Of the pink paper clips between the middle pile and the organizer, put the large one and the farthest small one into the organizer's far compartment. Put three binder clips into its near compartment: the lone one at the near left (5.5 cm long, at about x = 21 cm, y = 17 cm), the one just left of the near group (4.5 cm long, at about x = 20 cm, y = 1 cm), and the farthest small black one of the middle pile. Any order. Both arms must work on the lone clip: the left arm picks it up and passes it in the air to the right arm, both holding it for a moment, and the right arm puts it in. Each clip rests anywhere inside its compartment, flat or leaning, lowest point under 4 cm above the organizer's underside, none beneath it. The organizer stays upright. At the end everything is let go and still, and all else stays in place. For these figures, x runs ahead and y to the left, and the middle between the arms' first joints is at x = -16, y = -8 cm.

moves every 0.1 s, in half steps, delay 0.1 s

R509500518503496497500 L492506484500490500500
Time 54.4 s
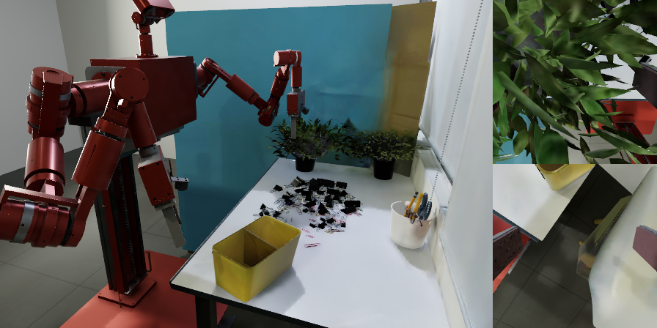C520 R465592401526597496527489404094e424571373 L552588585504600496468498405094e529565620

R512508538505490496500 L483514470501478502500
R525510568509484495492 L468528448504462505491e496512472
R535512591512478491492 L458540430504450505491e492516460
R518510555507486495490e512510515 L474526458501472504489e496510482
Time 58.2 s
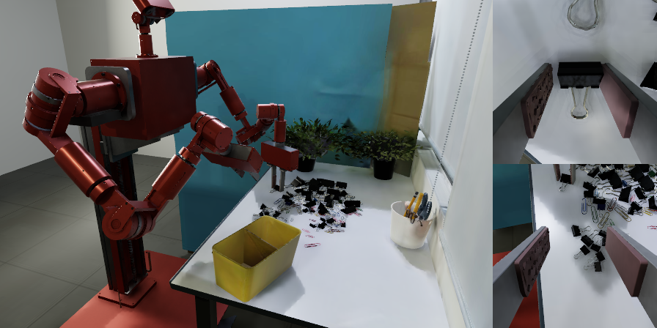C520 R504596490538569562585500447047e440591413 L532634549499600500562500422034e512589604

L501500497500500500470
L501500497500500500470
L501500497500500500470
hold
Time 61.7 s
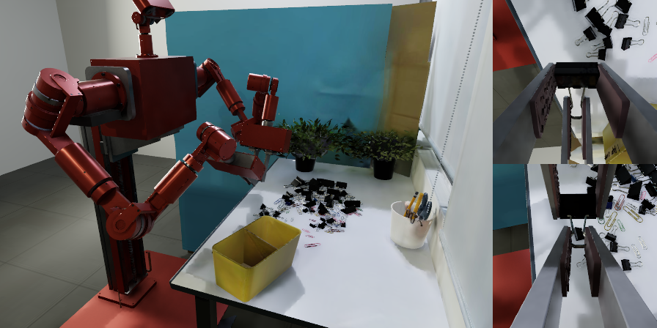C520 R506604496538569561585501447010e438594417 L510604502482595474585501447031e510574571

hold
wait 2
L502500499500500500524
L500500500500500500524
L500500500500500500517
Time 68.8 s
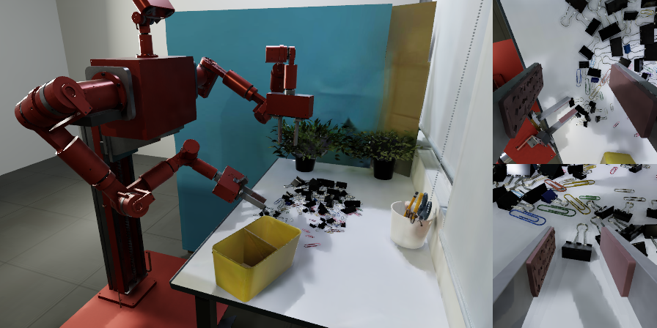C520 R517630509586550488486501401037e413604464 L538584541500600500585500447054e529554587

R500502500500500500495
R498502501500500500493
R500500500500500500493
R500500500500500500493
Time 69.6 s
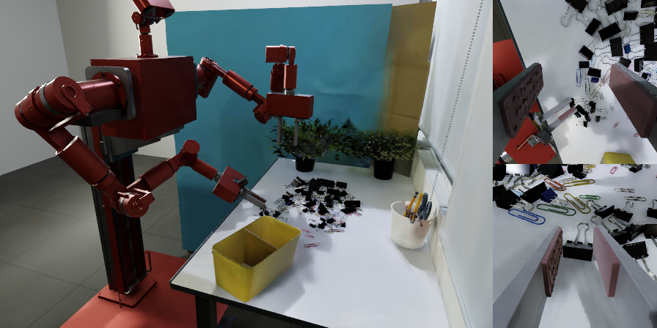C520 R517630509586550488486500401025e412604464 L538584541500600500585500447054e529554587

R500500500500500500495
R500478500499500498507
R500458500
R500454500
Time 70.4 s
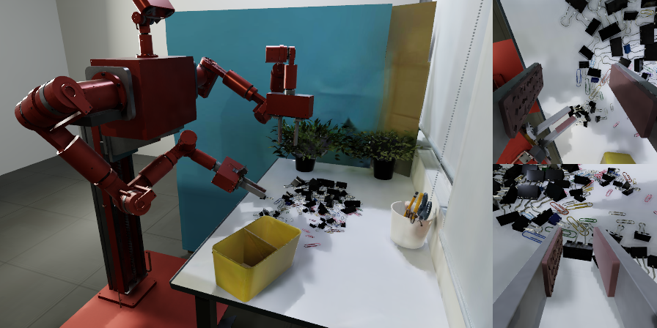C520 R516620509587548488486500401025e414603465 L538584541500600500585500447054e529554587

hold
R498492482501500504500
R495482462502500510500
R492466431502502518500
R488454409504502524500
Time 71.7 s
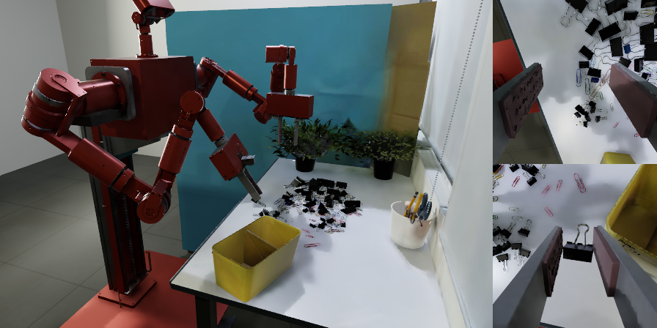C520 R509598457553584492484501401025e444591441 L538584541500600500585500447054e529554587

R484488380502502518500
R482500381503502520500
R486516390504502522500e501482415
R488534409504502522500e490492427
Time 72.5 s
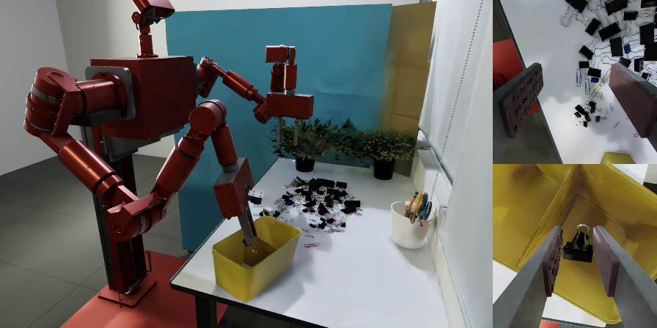C520 R504609417525597496483501401025e445587414 L538584541500600500585500447054e529554587

R493562470503500514500
R494546479502500510500
R498522488500500506515
R499504496501500502515
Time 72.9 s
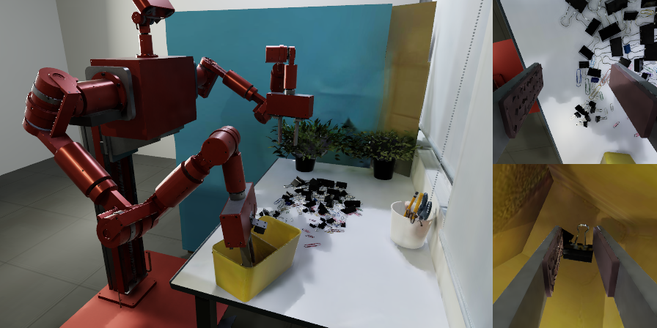C520 R502621412515599498482501402029e442589412 L538584541500600500585500447054e529554587

R500500500500500500505
hold
hold
hold
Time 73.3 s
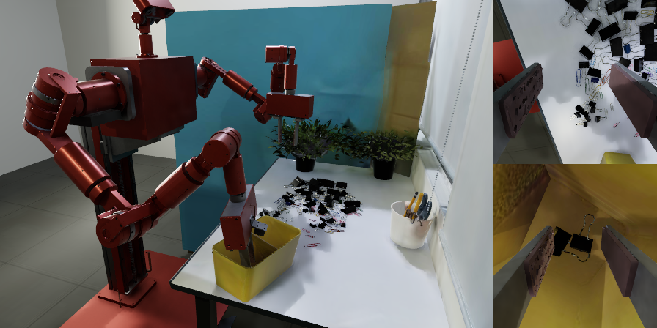C520 R502622411514599498482501402039e442589412 L538584541500600500585500447054e529554587

R503476501499500496500
R503452503498500490500
R521430516498498482500
R534418528496498478500
R557430552496500476500
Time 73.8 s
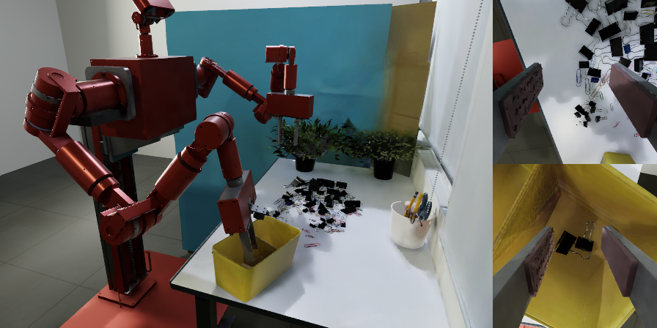C520 R506608415526597497484501401039e445586414 L538584541500600500585500447054e529554587

R577446566496500476500
R591470580496498478500
R595488585497498480500
R595502585497498480500
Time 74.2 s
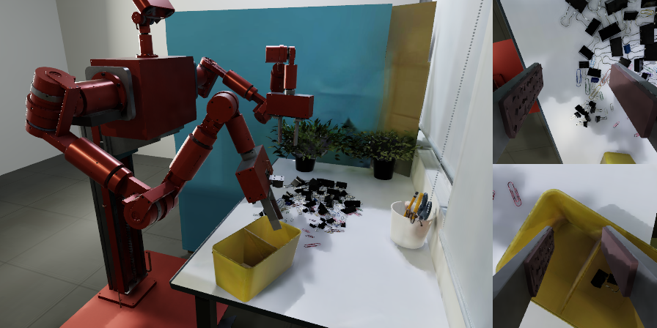C520 R522600428540591494484501401039e451582422 L538584541500600500585500447054e529554587

R597510586497498480500
R594518583499500479500
R595524585501500474500
R594530583502500471500
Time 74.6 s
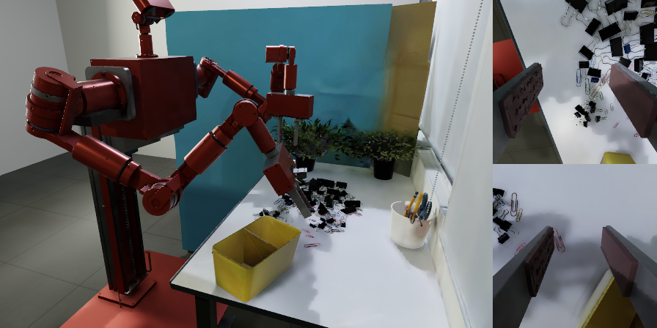C520 R544603446555583493484502401039e453582434 L538584541500600500585500447054e529554587

R589538580504500471500e490512525
R586542579504500471495e492508520
R588546577504500471495
R584548578505500473500
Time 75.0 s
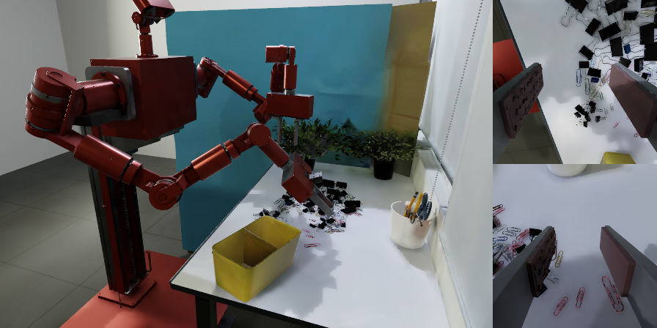C520 R566612465574567495485510402036e452583443 L538584541500600500585500447054e529554587

R580546573503500473500
R558536553501498480500
R534530535502498487500e512482515
R519532518502500493500
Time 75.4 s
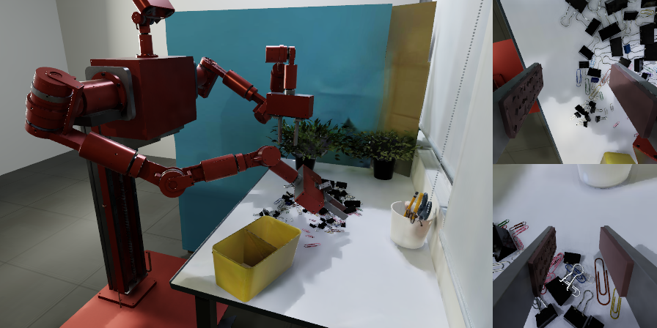C520 R578622477583556497486515402036e453581450 L538584541500600500585500447054e529554587

R508538505
R503520503
R501506502
hold
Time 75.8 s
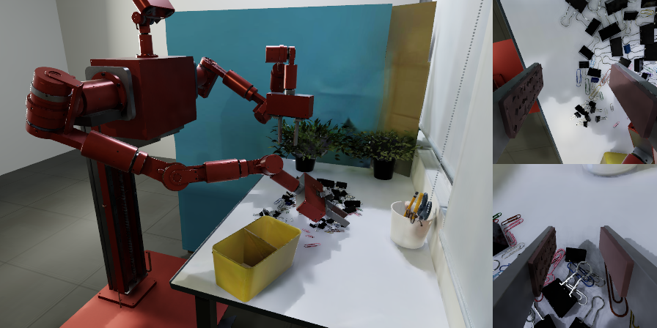C520 R579627477583556497486515402036e454580451 L538584541500600500585500447054e529554587

hold
hold
R501508502
R502516506
R502516506
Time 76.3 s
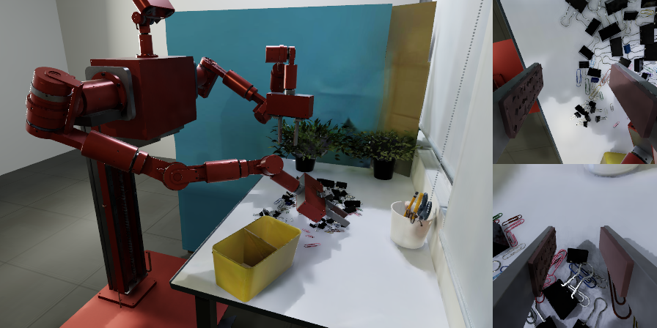C520 R579628478583556497486515402036e454579451 L538584541500600500585500447054e529554587

R502514506
R501512502
R500508500
R500508500
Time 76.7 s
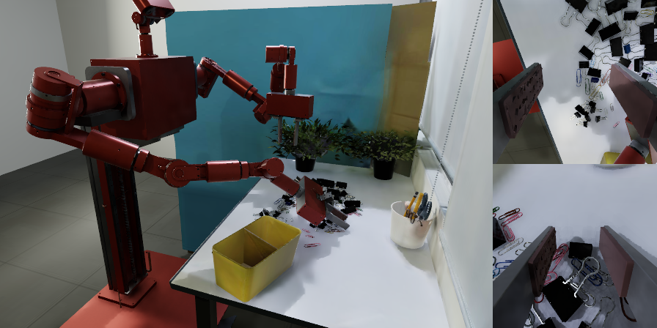C520 R580631479583555497487515402036e455578453 L538584541500600500585500447054e529554587

R500510500
R500504500500500500495
R500500500500500500495
R498502501500500500493
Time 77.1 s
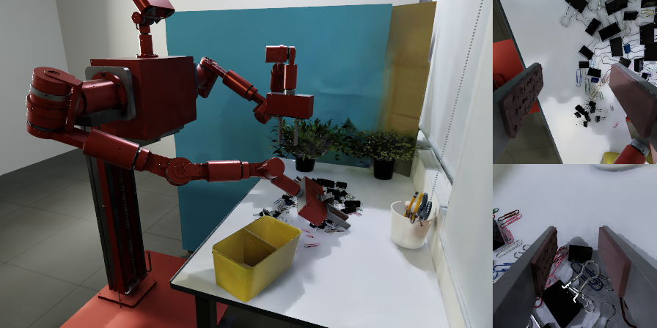C520 R581631478584555497487514402033e455577452 L538584541500600500585500447054e529554587

R498502501500500500493
R500502500500500500493
R500502500500500500493
R498500501500500500493
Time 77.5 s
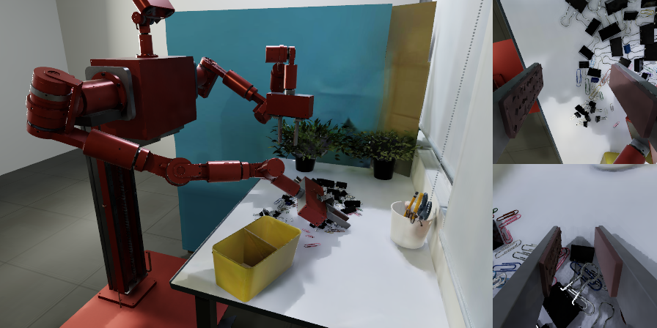C520 R581631478584554497487514402027e455578452 L538584541500600500585500447054e529554587

R498500501500500500495
R500502500500500500493
R500500500500500500495
R500500500500500500493
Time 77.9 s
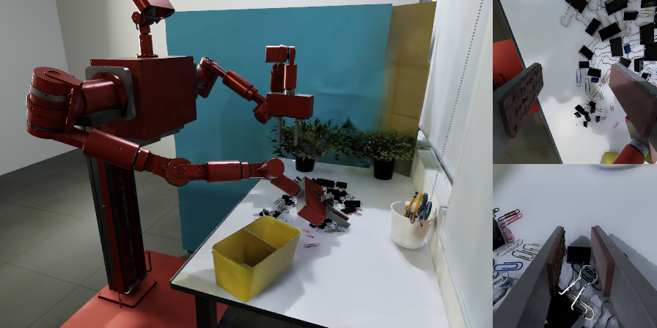C520 R580631479584554497487515402021e455578452 L538584541500600500585500447054e529554587

R500500500500500500493
R500500500500500500493
R500500500500500500495
R500500500500500500495
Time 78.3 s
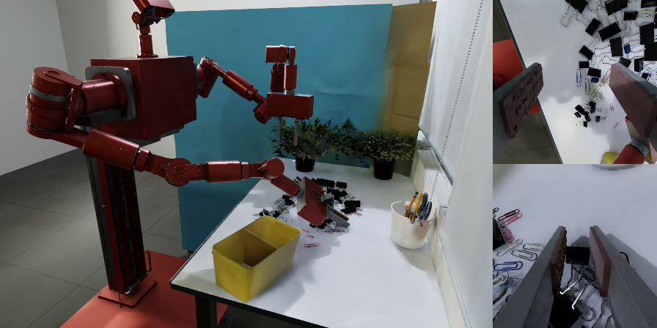C520 R580631479584554497487515402019e455578452 L538584541500600500585500447054e529554587

R509492497500498500507
R521486492500494500500
R517470494
R511456496500498500500
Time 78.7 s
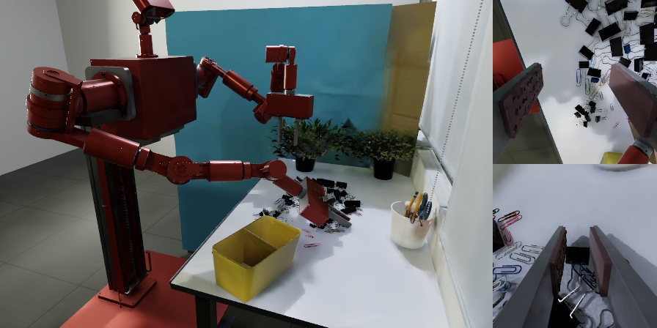C520 R582630478583555499489515402019e456576452 L538584541500600500585500447054e529554587

R506450498
R502448499
R499470498
R500492500
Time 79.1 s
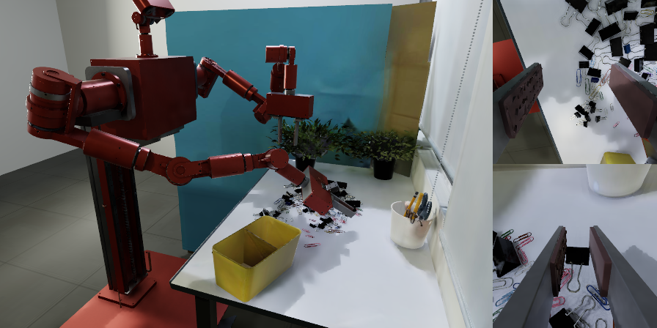C520 R583620478583555499490515402019e457576450 L538584541500600500585500447054e529554587

hold
hold
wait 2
R485488488498500505500
R470478477497500510500
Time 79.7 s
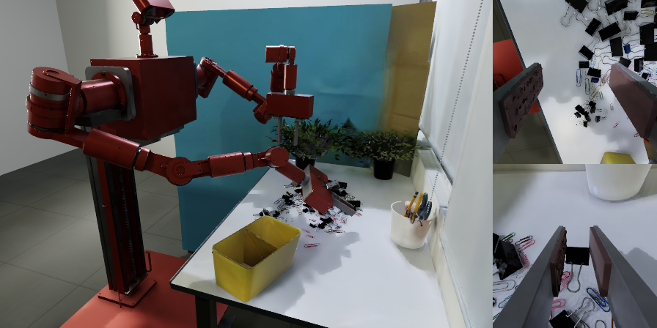C520 R582619477583556499490514402019e457576448 L538584541500600500585500447054e529554587

R447466460495500517500
R426456442491500522500
R413460432491500527500
R410458428489502528500
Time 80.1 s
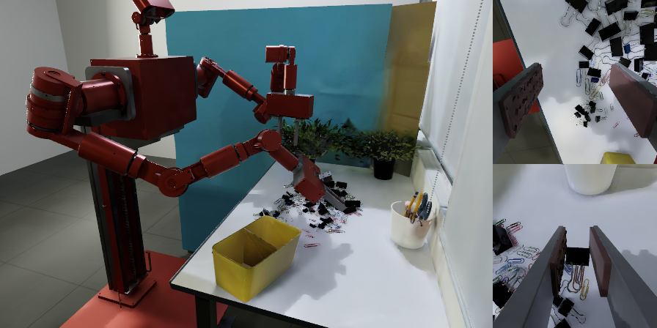C520 R567609465573568496489506401019e455580440 L538584541500600500585500447054e529554587

R409466427492502526500
R405468426498502524500
R405478426501502521500
R403482427503502520500
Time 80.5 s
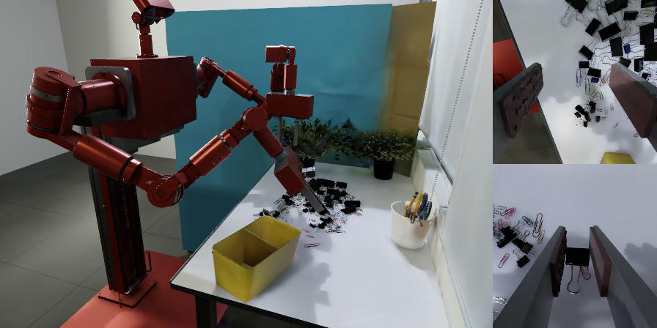C520 R547602450559580493487501401019e454581430 L538584541500600500585500447054e529554587

R402490423503502520500
R404494422502502518500
R404504424503502520500
R402510423502502523500
